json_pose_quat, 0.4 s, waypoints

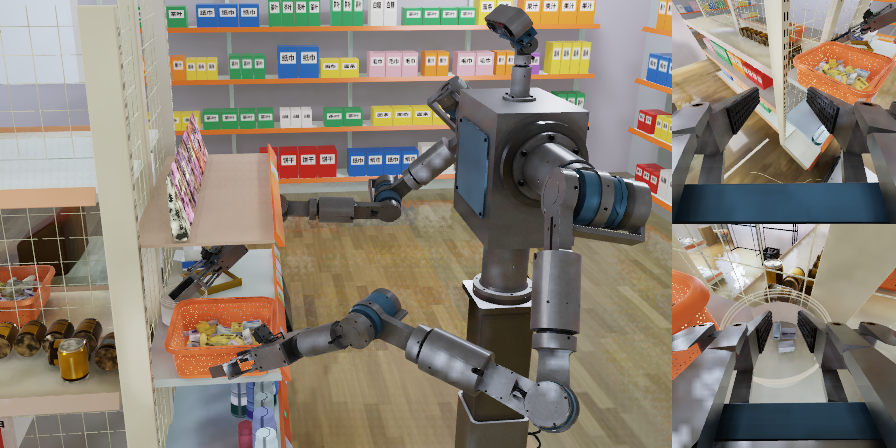R 751 -291 57, 75 34 -57, 42 -91 0, 34. L 602 212 148, 61 -61 -50, -71 -71 0, 63. Base. Camera 525 1461 886, -10 -93 -34, -99 10 0
{"right": {"position": [0.751, -0.291, 0.057], "rotation": [0.098, -0.865, -0.188, -0.454], "gripper": 0.034}, "left": {"position": [0.602, 0.212, 0.148], "rotation": [0.191, 0.799, -0.332, 0.463], "gripper": 0.063}, "base": [0.000, 0.000, 0.000]}

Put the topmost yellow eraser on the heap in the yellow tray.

{"right": {"position": [0.750, -0.286, 0.067], "rotation": [0.100, -0.859, -0.191, -0.463], "gripper": 0.035}, "left": {"rotation": [0.191, 0.799, -0.333, 0.463], "gripper": 0.062}}
